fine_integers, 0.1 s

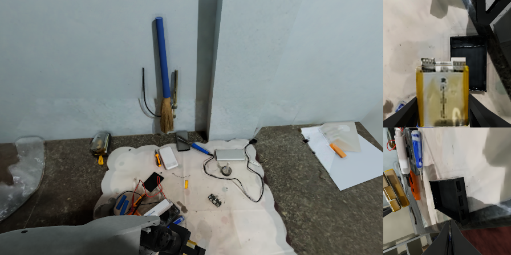R 228 3 44, 54 68 -50, -32 -38 -87, 2. L 308 82 99, 5 -37 -93, -91 36 -19, 51. Base. Camera 159 60 850, 69 0 -72, 0 -100 0
22776,267,4355,-19935,7099,-3954,250,30781,8224,9907,16024,-24529,5143,5091,0,0,0

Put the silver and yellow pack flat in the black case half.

22825,192,4240,-19935,7099,-3954,266,31247,7843,9488,16047,-24645,5542,4083,0,0,-1
